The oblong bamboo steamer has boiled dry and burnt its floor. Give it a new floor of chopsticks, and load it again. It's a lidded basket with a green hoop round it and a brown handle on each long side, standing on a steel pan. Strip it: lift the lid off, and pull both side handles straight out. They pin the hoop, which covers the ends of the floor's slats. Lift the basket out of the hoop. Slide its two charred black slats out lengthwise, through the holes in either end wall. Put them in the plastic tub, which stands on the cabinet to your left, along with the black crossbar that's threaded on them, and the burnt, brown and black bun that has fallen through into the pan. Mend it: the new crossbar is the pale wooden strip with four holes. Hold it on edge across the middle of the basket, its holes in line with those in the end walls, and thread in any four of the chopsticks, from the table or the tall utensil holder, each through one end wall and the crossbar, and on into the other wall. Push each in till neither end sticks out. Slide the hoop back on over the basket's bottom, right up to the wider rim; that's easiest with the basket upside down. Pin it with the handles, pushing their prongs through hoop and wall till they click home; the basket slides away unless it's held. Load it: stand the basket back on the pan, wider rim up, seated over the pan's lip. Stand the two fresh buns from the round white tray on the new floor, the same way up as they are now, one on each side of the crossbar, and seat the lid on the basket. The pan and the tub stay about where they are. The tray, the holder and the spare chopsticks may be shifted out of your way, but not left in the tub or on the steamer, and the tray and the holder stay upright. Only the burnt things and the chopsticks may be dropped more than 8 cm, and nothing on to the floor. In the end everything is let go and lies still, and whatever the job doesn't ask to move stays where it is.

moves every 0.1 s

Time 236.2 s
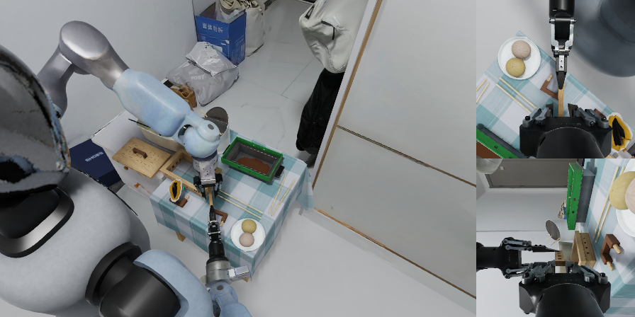C552 R474722373484500599501600500020e521669235 L472721382499600499401499484029e402598412

L500507501
L500506500
L500503501
Le499506502
Le499505502
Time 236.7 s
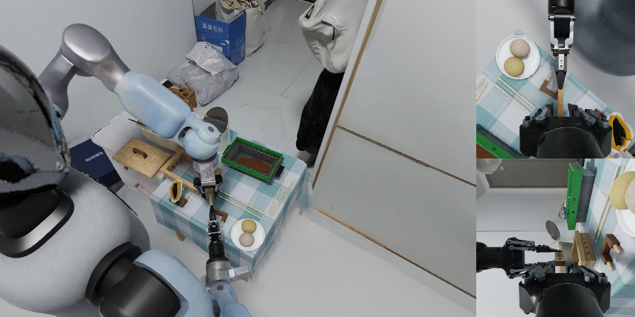C552 R474722373484500599501600500020e521669235 L472723382499600500401499484029e402600412

hold
hold
L501500500500499500471
L501500500500499500471
L501500500500500500483
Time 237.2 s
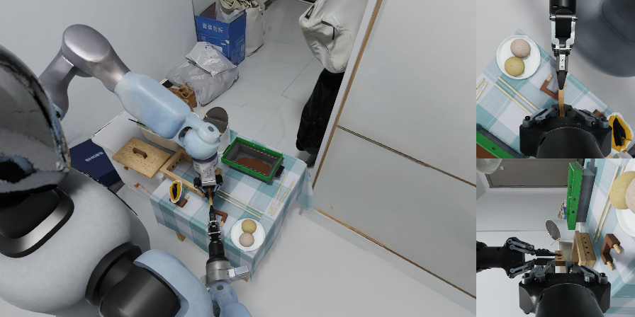C552 R474722373484500599501600500020e521669235 L472723382499600500401499484009e402601412

L500500500500500500492
L500500500500500500492
L501500500500500500492
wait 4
R500500500500500500514
R500500500500500500513
R500500500500500500511
hold
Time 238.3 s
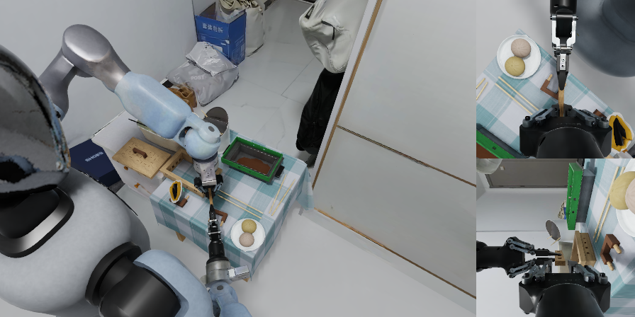C552 R474722373484500599501600500031e522668235 L472723382499600500401499483009e402601412

hold
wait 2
R504500488501498498500
R508500475501497496500
R512504482501493490500 L495502508500502500492
R513503496503489486500 L490504517500503500492
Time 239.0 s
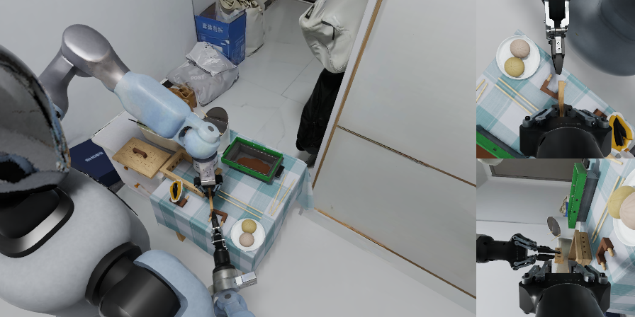C552 R476722367478500598508600501031e525663233 L472723383500600499401499485009e402601412

R518500505504489484500 L486505524500503501492
R518501506504490483500 L487504525500503500492e481506507
R517500506504489484500 L488504526501503500492e479508508
R517501506504489484500 L487506522500503500492
R519501507504489484500 L488505521500503500492
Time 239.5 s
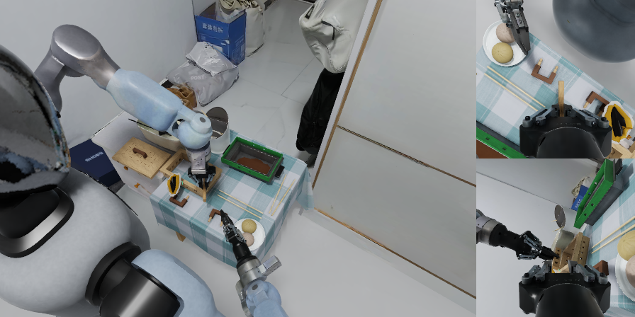C552 R484723370457503590537592515031e531658238 L465726395499600499400499493009e392603415

R518501507504489485500 L487505524500502500492
R519501507504489484500 L488505525501503500492
R518502507504489484500 L488504526501503500492
R519502507504489484500e503502508 L488504525500503500492e483505504
R519503507504490484500e503504509 L488504526501502500492e482507504
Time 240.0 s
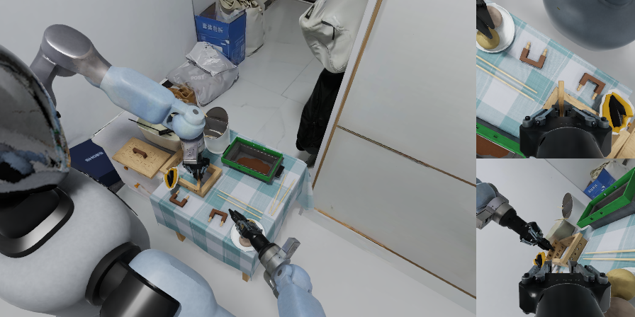C552 R492724372440512579557576531031e534657243 L459728406499600500400499500009e385603417

R518503509505490485500 L487506523500502500492
R517505508504489485500 L487505522500503500492
R518506508504489484500 L487505525500503500492
R517506507504489484500 L487505524500503500492
R516507507504489485500 L487506525501503500492
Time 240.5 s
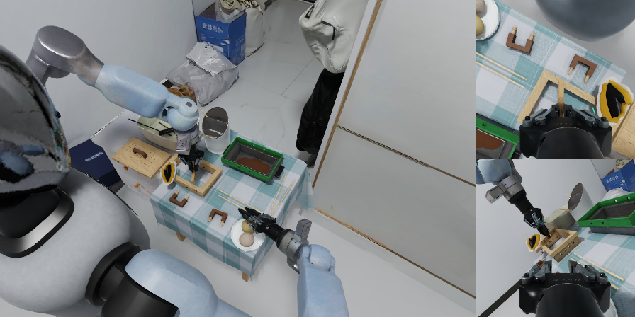C552 R500727375430525567567554550031e537658251 L453731417500600499400500507009e379605418

R516508507504489485500 L486506524501503500492
R517510507504490485500 L486506523500502500492e486507502
R517510508504490485500 L486506524500502500492e486509502
R516510507503489485500 L492504514
R516510507504489485500 L498501505
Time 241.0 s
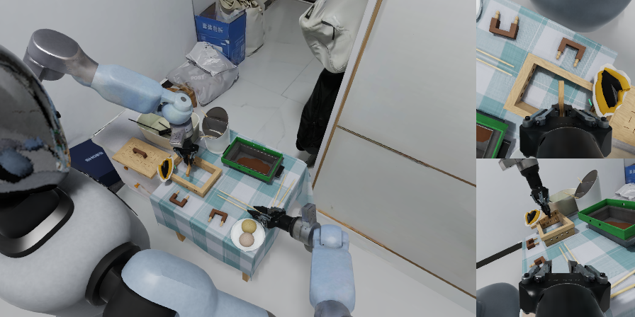C552 R508732378427542554568531567031e539659260 L448733426500600500401500511009e374607418

R517510507504489484500
R516511507503489485500
R509504506503494492500
R507505504502495493500
R509510502502493490500
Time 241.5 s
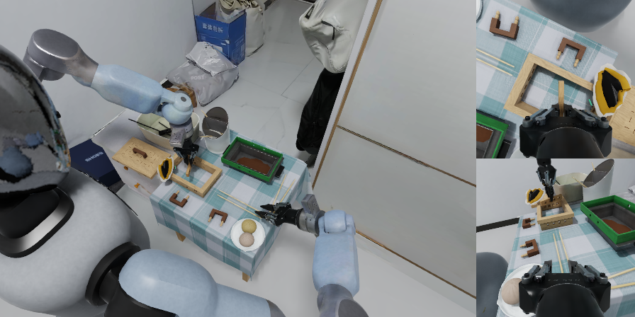C552 R514736380430554546561513578031e541659267 L448733426500600500401500511010e374607418

R509505505503493491500
R504503503501496495500
R504504502500497496500
R504505502501496495500
R504503502501496495500
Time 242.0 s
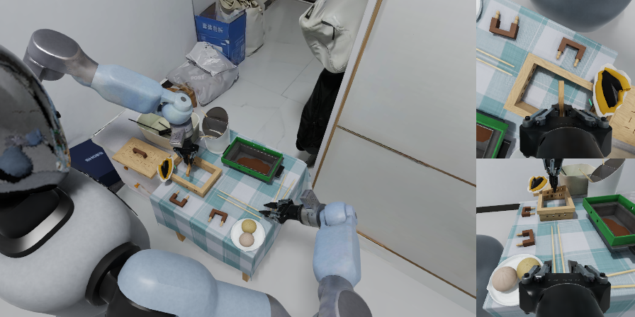C552 R517738382433561542556504583031e541658271 L448733426500600500401500511010e374607418

R504504501501496495500
R503504502501496495500
R503504502501496495500
R502502502501498497500
hold
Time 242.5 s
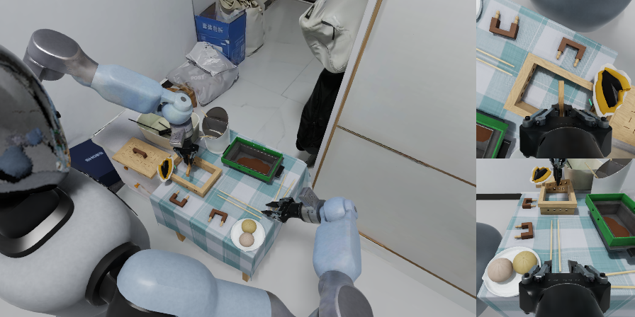C552 R519739383435564540552499586031e542658272 L448733426500600500401500511010e374607418

hold
hold
hold
R494509503500499500484 L500507499
R488517508500499500484 L500514497
R485520509499499500489 L499518497
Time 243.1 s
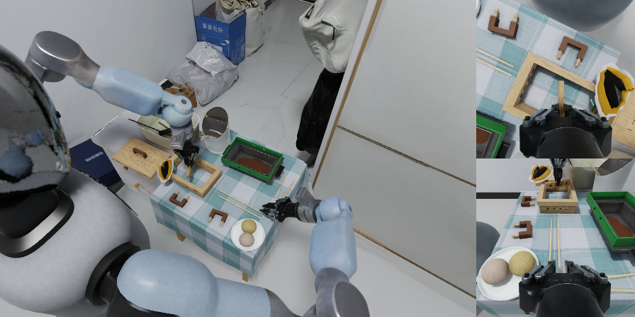C552 R516744385435565540551498586017e541660275 L448736426500600500401500511010e375609419

R488518506 L499516498
R494512504 L499511499
R497511501 L499510499
R499510500 L500511500
R499510499 L499511500
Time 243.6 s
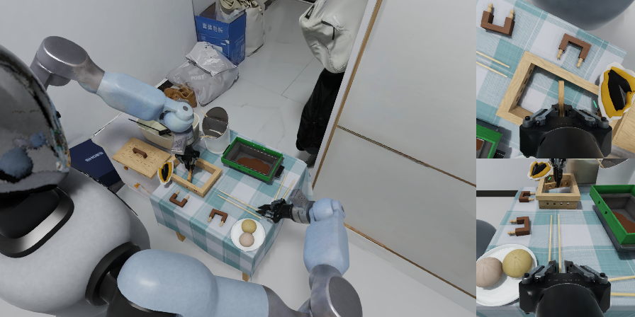C552 R513749386435565539551499586016e539663278 L448742425500600500401500511010e376612419

R499506500 L499507500
R500503500 L499506500500501500492
L500506500
L499507498
L500507498500501501492
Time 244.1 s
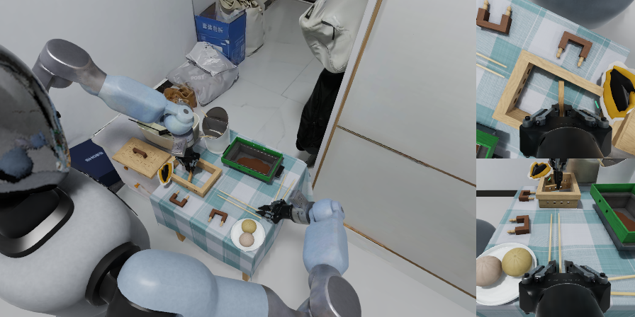C552 R513750386435565539550499586016e539663278 L448745426500600500401500512010e377614419

L500507499
L500504500500509500492e499506500
L499502500500517500492e498504500
L500500499500518500492
L500500499500519500492
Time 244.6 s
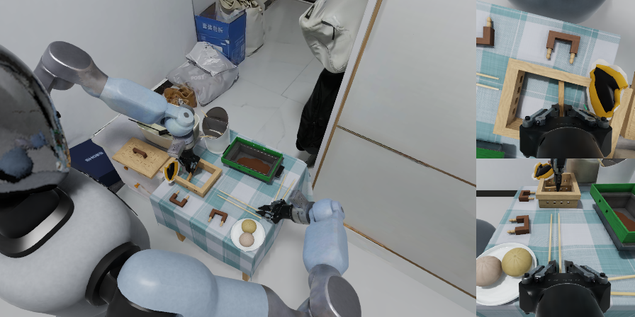C552 R513750386435565539550499586016e539663278 L448747426500600500406500535010e378616419

L500499500500519500492
L500498500500518500492
L500498501501510501492
hold
Le498503500
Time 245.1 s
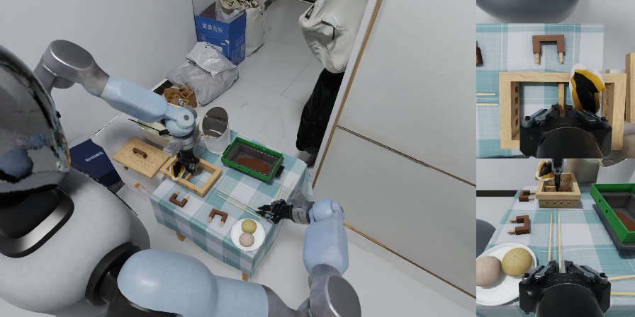C552 R513750386435565539550499586016e539663278 L448747425500600500415500552010e379614419

Le497503500
hold
hold
hold
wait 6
R500501500500500500483
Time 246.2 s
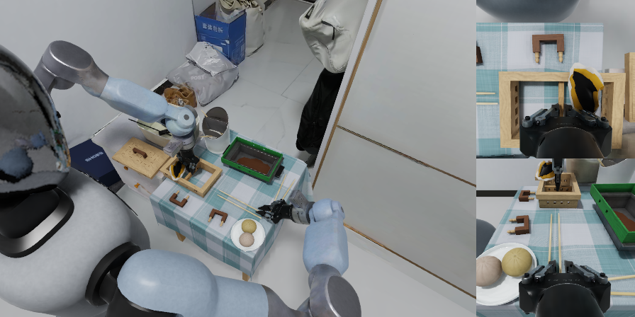C552 R513750386435565539551499586016e539663278 L448746426499600501415499552010e378615419

R500501500500500500483
R500501499500500500491
hold
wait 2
R501493502
R503486504
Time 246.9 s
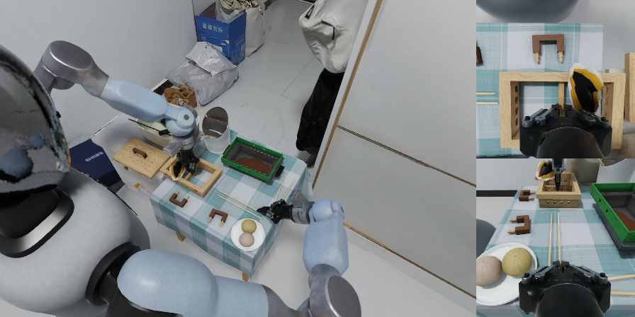C552 R513749386435565539550499586003e539663279 L448746426499600501415499552010e378615419

R507488509
R508493511
R506498510
R505498508
R505498507
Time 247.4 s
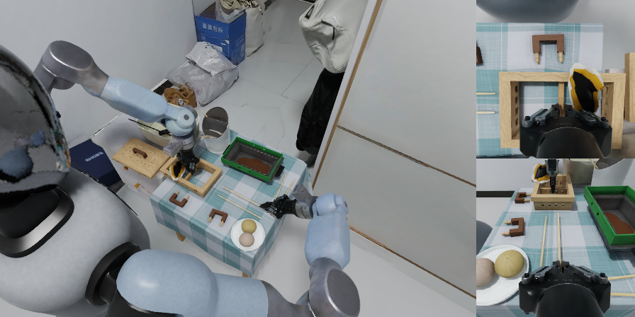C552 R516748390435565539551499586003e539663282 L448746426499600501415499552010e378615419

R505498506
R505499506
R505499506
R503499505
R501498503
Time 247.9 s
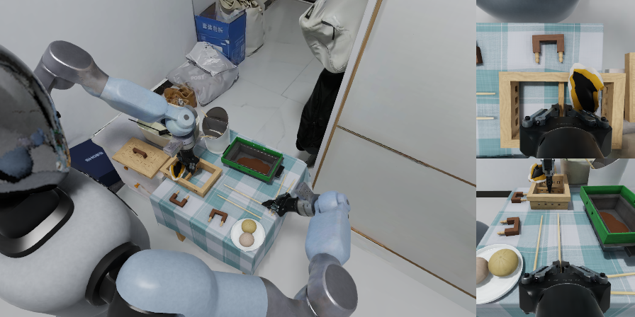C552 R518748392435565539551499586003e539663285 L448746426499600501415499552010e378615419

R500498501
R500498501
R500498501
R500498501
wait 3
R494497503500501500497 L500501500
R490496506
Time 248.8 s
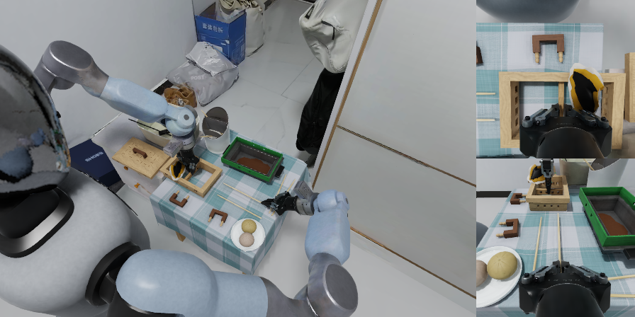C552 R517747393435565540551499586003e539663285 L448746426499600501415499552010e378615419

R489496506 L500501500
R492498504 L500501500
R493498504 L500502500
R493499503
R494500504
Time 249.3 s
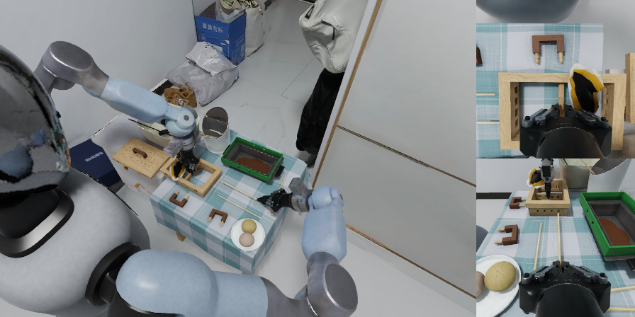C552 R513745395435565540551499586003e539663285 L448747425499600500415499552010e378616419

R494501503
R494501503
R496500502
R497501501
hold
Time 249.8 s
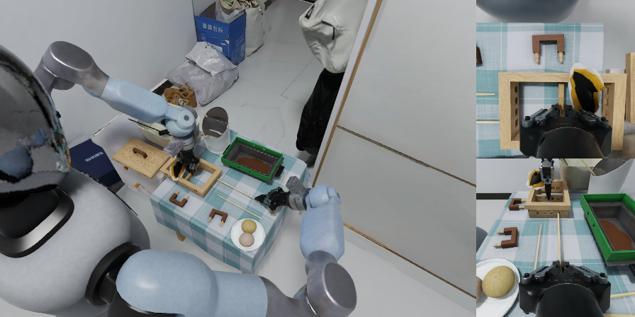C552 R511745396435565540551499586003e539664285 L448747426499600501415499552010e378616419

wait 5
R500501500
R500501501
hold
R501500501
R500500501
hold
hold
hold
R500499501
R499499501
hold
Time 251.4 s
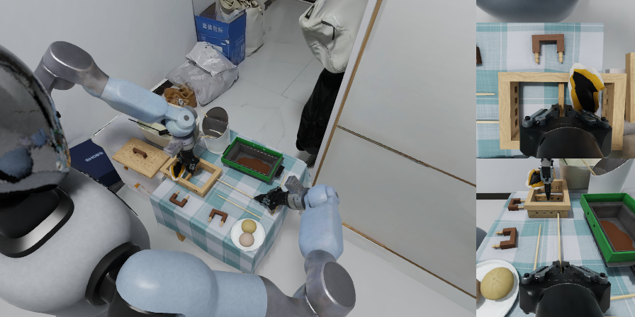C552 R511746397435565540551499586003e538664286 L448747426499600501415499552010e378616419

R499500501
R497500502
R495499503
R496499502
hold
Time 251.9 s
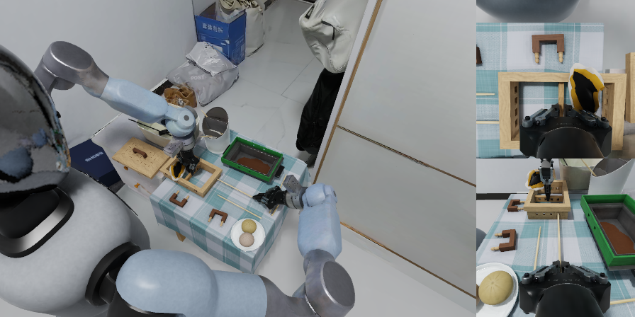C552 R509746398435565540551499586003e538664286 L448747426499600501415499552010e378616419

hold
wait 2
R489500506
R479500513
R471499516
R473499516
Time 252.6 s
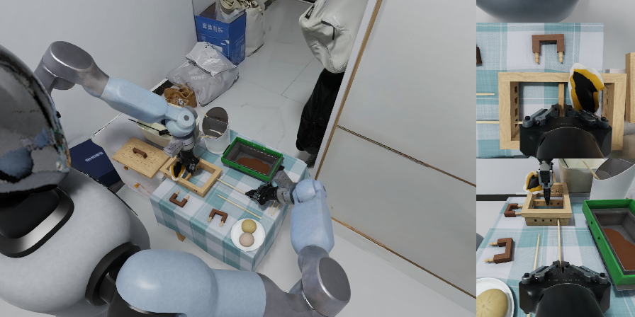C552 R502746402435565540552499586003e537665288 L448747426499600501415499552010e378616419

R474499515
R474499515
R480499511e493509505
R486499508e494509503
R489499507
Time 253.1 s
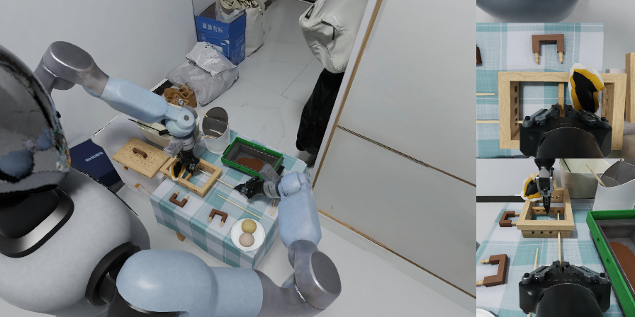C552 R491746409435565539551499586003e534669293 L448747426499600501415499552010e378616419

R489500507
R484500510
R479499512
R478499513
R482499511
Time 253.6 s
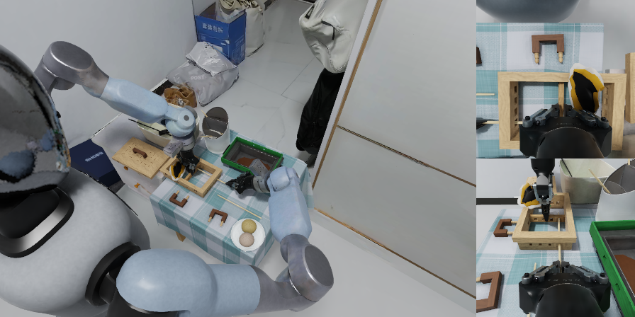C552 R482746414435565540551499586003e531671297 L448747426499600501415499552010e378616419

R486500508
R492500504
R494500504
R493500504
R492500505
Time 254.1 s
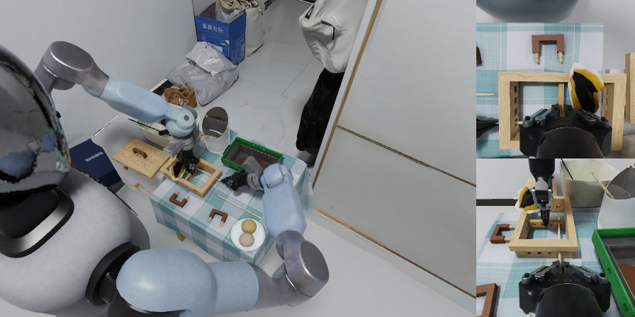C552 R478745417435565540551499586003e530672300 L448747426499600501415499552010e378616419

R494500504
R494500503
R495500503e496505500
R495500503
R495500503
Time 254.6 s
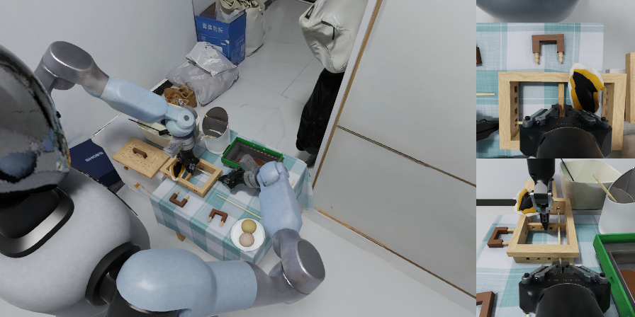C552 R475745419435565540551499586003e528674301 L448747426499600501415499552010e378616419

R498501501
hold
hold
hold
R500500499500501500514
R500500499500501500508
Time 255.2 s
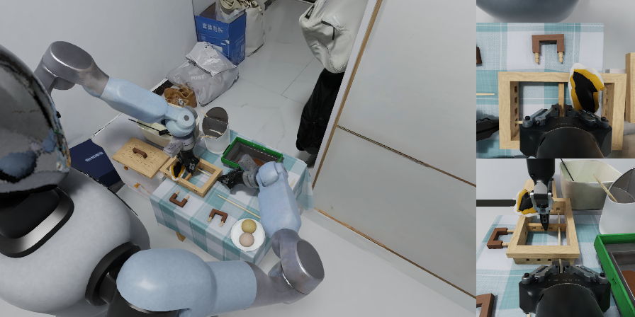C552 R474746419435565540552499586008e528674301 L448747426499600501415499552010e378616419

R500500500500500500505
R502499501
R502499501
R501498501
R507499497
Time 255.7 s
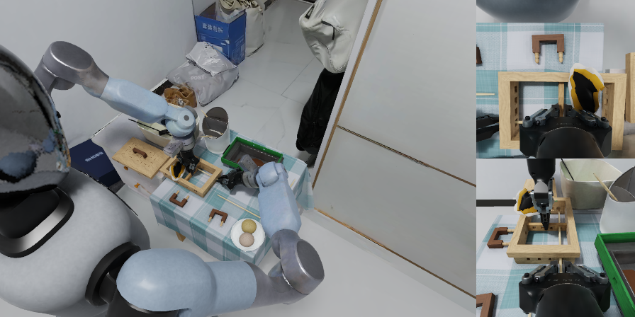C552 R474746419435565540551499586011e528674301 L448747426499600501415499552010e378616419

R511500494
R514500494
R507500496
R506500497
R506500497
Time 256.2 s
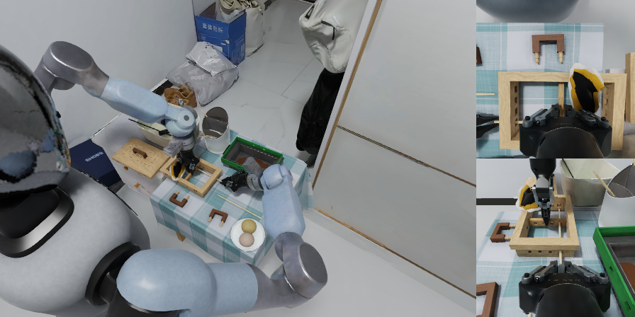C552 R478746416435565540551499586011e529674299 L448747426499600501415499552010e378616419

R508500497
R508500497500500501500
R508500496
R508500497
R506499498
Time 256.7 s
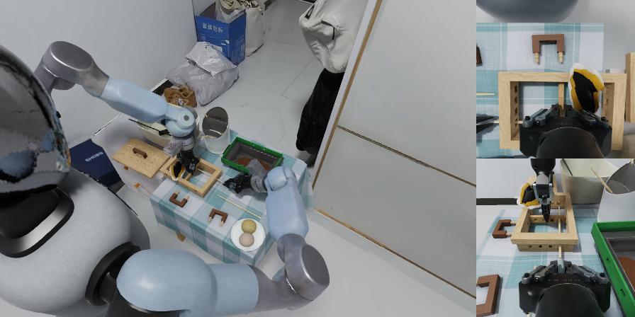C552 R481747415435565539551499586011e530673298 L448747426499600501415499552010e378616419

R503499499
R502499500
hold
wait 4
R500500500500500501494
R498500501500500501494
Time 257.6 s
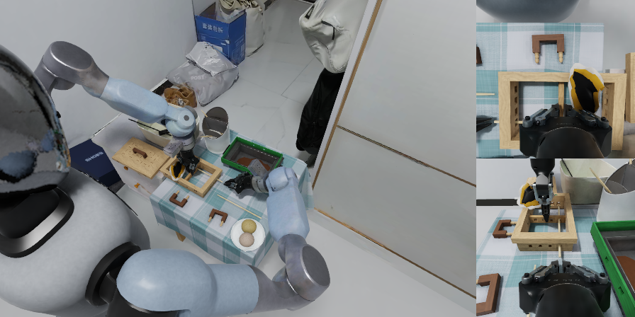C552 R482747415434564540551500586005e530673298 L448747426499600501415499552010e378616419

R494500504
R490499506
R489500506
R490500506
R490500506
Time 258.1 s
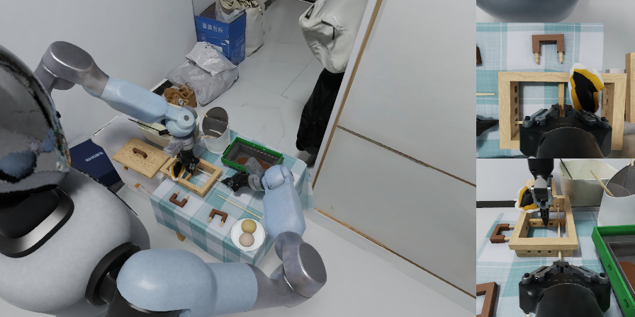C552 R478746417434564540552500586001e529674299 L448747426499600501415499552010e378616419

R491500505
R493500505
R496501503
R496501503
R495501503
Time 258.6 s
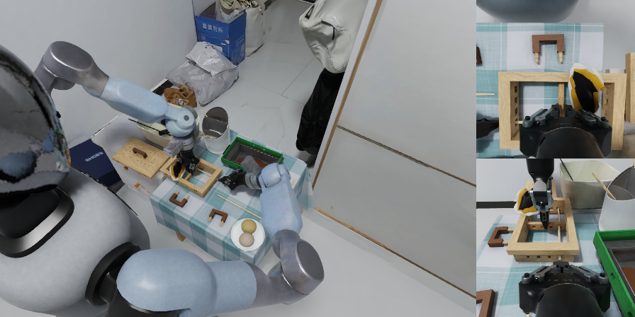C552 R475746419434564540552500586001e528674301 L448747426499600501415499552010e378616419

R493500504
R494500503
R496500502
R498501501
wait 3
R509496494
